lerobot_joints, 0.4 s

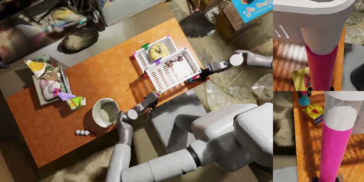R joints 60 71 -107 -107 49 -10 27, 284 -94 88, 9 85 -51, 98 -17 -12, 20. L joints -70 80 113 -110 -46 -2 -36, 279 177 83, 6 -75 -66, -97 -18 13, 21. Camera 280 312 1258, 8 -4 -100, -46 -89 0
{"right_j1.pos": 59.6, "right_j2.pos": 70.8, "right_j3.pos": -107.3, "right_j4.pos": -107.4, "right_j5.pos": 48.6, "right_j6.pos": -10.2, "right_j7.pos": 27.1, "right_grip.pos": 28, "left_j1.pos": -69.8, "left_j2.pos": 80.4, "left_j3.pos": 112.9, "left_j4.pos": -110.2, "left_j5.pos": -45.8, "left_j6.pos": -1.5, "left_j7.pos": -36.3, "left_grip.pos": 29}

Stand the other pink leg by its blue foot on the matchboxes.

{"right_j1.pos": 59.6, "right_j2.pos": 70.8, "right_j3.pos": -107.3, "right_j4.pos": -107.4, "right_j5.pos": 48.6, "right_j6.pos": -10.2, "right_j7.pos": 27.1, "right_grip.pos": 0, "left_j1.pos": -67.9, "left_j2.pos": 79.1, "left_j3.pos": 113.6, "left_j4.pos": -108.2, "left_j5.pos": -47.6, "left_j6.pos": -6.8, "left_j7.pos": -35.0, "left_grip.pos": 0}
